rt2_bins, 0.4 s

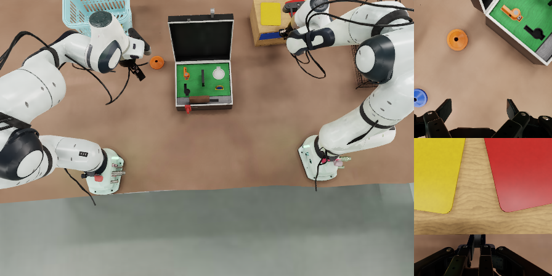R 569 -427 93, 25 1 -97, 6 -100 0, 13. L 362 309 216, 0 -1 -100, -79 -61 0, 89. Camera -156 16 1217, 20 0 -98, -6 -100 -1

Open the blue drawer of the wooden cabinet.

0 97 126 128 128 128 128 253 128 128 128 128 128 128 0
